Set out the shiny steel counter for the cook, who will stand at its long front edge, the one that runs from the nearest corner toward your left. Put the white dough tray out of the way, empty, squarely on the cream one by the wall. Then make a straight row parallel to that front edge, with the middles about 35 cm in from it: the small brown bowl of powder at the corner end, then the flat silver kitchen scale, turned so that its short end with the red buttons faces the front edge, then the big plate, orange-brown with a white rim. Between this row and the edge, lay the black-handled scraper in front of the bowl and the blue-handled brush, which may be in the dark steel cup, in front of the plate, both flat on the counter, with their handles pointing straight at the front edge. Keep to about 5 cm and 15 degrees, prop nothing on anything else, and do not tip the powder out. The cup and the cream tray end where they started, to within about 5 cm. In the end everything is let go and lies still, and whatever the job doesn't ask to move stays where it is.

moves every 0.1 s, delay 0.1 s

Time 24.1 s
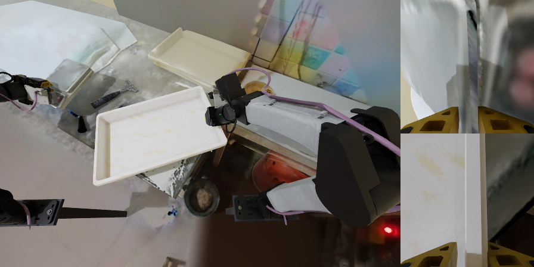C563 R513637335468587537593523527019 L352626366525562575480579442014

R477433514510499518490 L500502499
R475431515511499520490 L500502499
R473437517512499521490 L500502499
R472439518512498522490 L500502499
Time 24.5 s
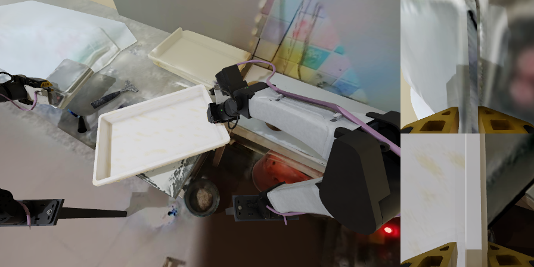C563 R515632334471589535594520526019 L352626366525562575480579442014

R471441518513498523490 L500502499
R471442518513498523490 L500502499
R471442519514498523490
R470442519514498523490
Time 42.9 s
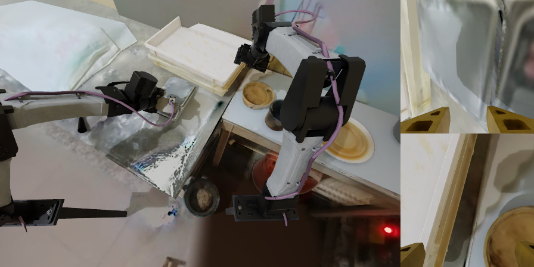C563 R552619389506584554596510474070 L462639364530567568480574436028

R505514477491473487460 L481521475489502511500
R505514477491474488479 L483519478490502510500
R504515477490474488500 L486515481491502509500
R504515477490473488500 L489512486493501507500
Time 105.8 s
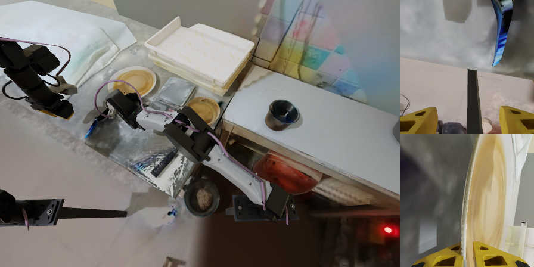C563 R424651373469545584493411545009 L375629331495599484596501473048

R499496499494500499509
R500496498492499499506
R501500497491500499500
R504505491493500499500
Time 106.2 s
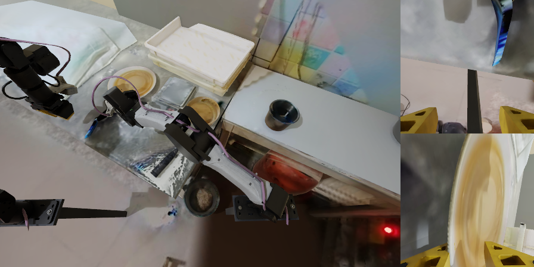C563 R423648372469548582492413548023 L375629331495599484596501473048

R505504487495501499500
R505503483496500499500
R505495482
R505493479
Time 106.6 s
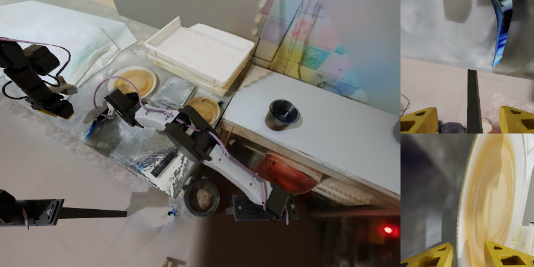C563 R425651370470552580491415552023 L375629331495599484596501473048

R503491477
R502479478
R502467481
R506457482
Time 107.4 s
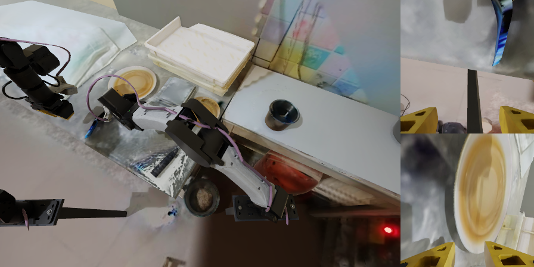C563 R431640359471554579490416554023 L375629331495599484596501473048

R538481479499505502500
R537479480499504503500
R538477480500504504500
R525477487501504505500
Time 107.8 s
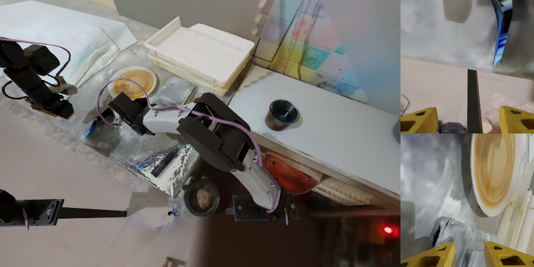C563 R444638351475558577488419557023 L375629331495599484596501473048

R526478490501504505500
R531482491500504505500
R542486487499504503500
R530485491500504503500
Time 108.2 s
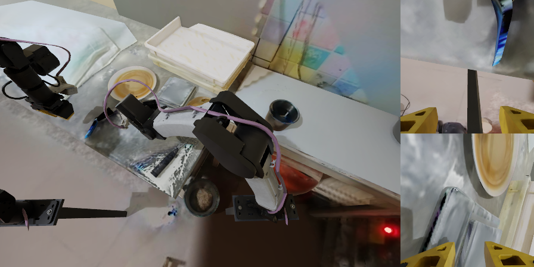C563 R453635346475559577490419558023 L375629331495599484596501473048

R530483496500504504500
R534485497499504504500
R546490495498504502500
R534490497499504503500
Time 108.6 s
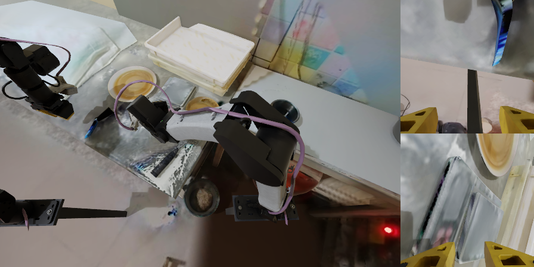C563 R464632343477559577492420559023 L375629331495599484596501473048

R532490498499503503500
R533492497498502503500
R544494496497503502500
R533492498498502502500
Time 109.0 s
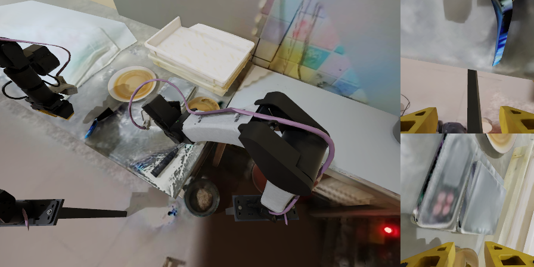C563 R475631342480560577495421561023 L375629331495599484596501473048

R532492497
R534495495498500501500
R544498494497501500500
R532496496
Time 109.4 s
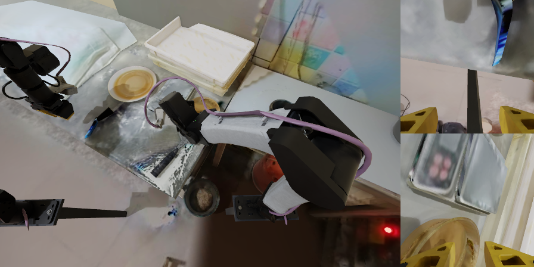C563 R487629342481561577497421562023 L375629331495599484596501473048

R532496495498501500500
R535499494497500500500
R545501493496501499500
R534500494497500499500
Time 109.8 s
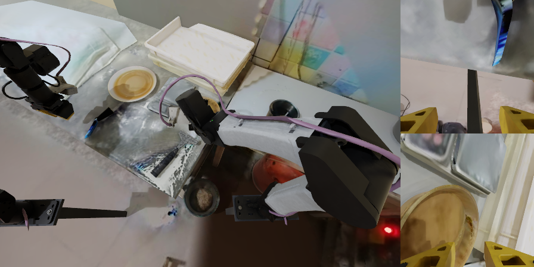C563 R498628342483561577500422562023 L375629331495599484596501473048

R531500493497500499500
R535503491496499499500
R545504490495500498500
R534503491495500498500
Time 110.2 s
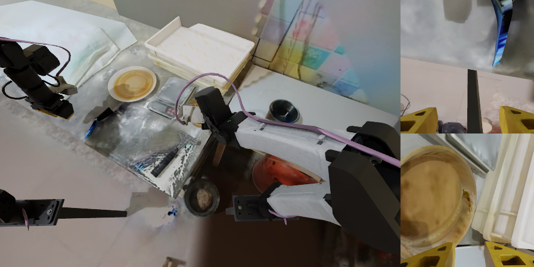C563 R510626341485562577502422563023 L375629331495599484596501473048

R528503491495499498500
R525506490495498499500
R530507490495499498500
R527506490495499498500
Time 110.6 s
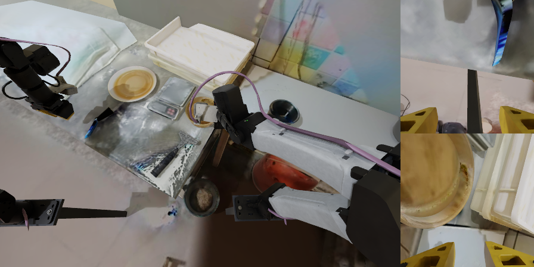C563 R520625341487563577504423564023 L375629331495599484596501473048

R519506491495498499500
R514507491495498499500
R512509490495498499500
R511508490496498499500
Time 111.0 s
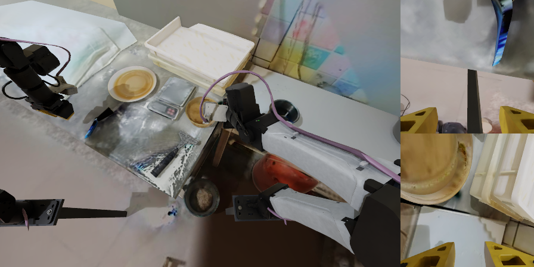C563 R526624340488564576504423564023 L375629331495599484596501473048

R511507491496498499500
R511506491496499500500
R510506492496499500500
R509507491496499500500
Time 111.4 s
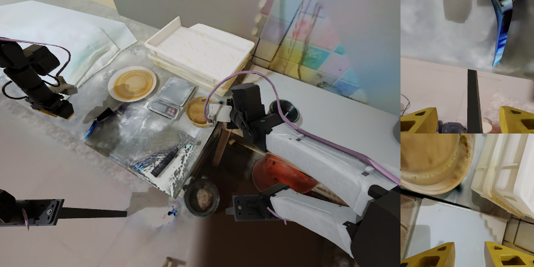C563 R529624340488564576504424565023 L375629331495599484596501473048

R506508491496499499500
R504508492496498499500
R503507492496498500500
R503507492497499500500
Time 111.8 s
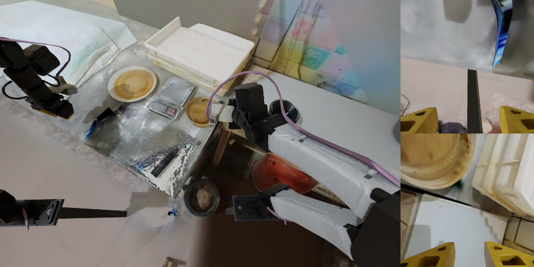C563 R531624340488565575503424565023 L375629331495599484596501473048

R502507493497499500500
R502506493497499500500
R501505494
R501503496
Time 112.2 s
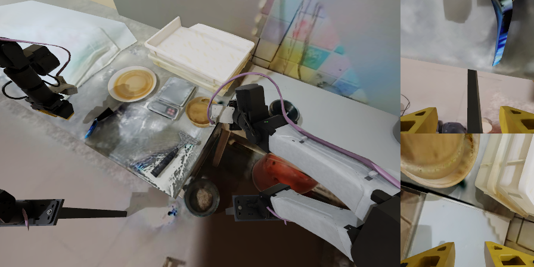C563 R531625339487566574503425566023 L375629331495599484596501473048

R501502497
R501502499
hold
hold
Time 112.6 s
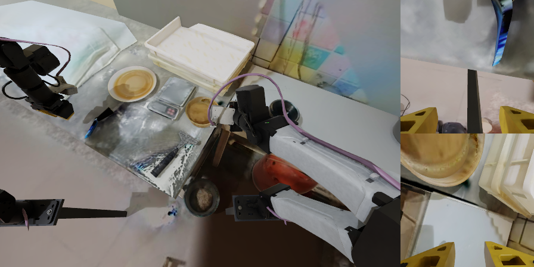C563 R531626338487567573502426568023 L375629331495599484596501473048

hold
hold
hold
hold
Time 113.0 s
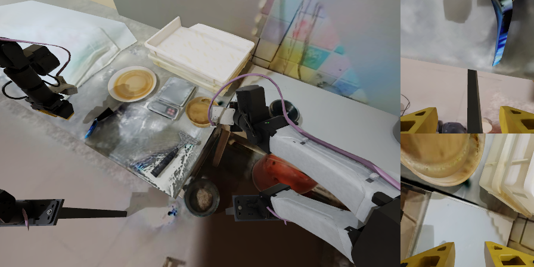C563 R531626338487567573503426568023 L375629331495599484596501473048

hold
hold
hold
hold
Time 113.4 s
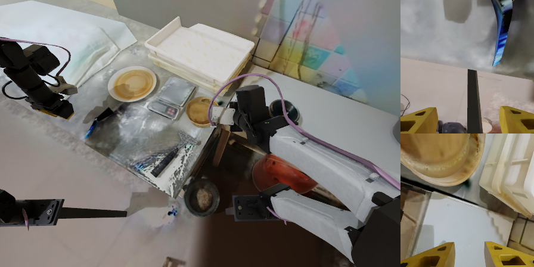C563 R531626338487567573503426568023 L375629331495599484596501473048

hold
hold
hold
hold
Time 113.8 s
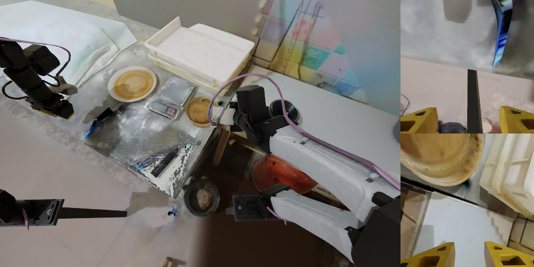C563 R531626338487567573502426568023 L375629331495599484596501473048

done
